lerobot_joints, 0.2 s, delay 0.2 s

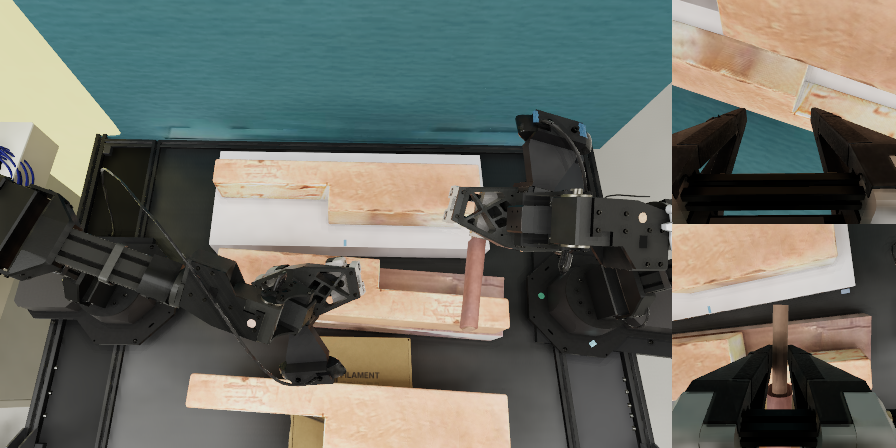R joints 11 -15 -1 -23 103 103, 49 -169 335, 38 9 -92, -19 -97 -17, 11. L joints -17 2 6 35 78 59, -4 53 241, 50 -25 -83, -7 94 -32, 48. Camera -182 29 915, 35 1 -94, 2 -100 0
{"right_j1.pos": 10.9, "right_j2.pos": -14.6, "right_j3.pos": -1.4, "right_j4.pos": -22.9, "right_j5.pos": 102.9, "right_j6.pos": 102.8, "right_grip.pos": 19, "left_j1.pos": -17.2, "left_j2.pos": 1.8, "left_j3.pos": 6.3, "left_j4.pos": 34.5, "left_j5.pos": 77.9, "left_j6.pos": 58.6, "left_grip.pos": 84}

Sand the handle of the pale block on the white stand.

{"right_j1.pos": -14.7, "right_j2.pos": -3.0, "right_j3.pos": -4.9, "right_j4.pos": 10.2, "right_j5.pos": 76.4, "right_j6.pos": 78.9, "right_grip.pos": 0, "left_j1.pos": -25.3, "left_j2.pos": 15.6, "left_j3.pos": -7.8, "left_j4.pos": 57.3, "left_j5.pos": 98.0, "left_j6.pos": 89.5, "left_grip.pos": 86}
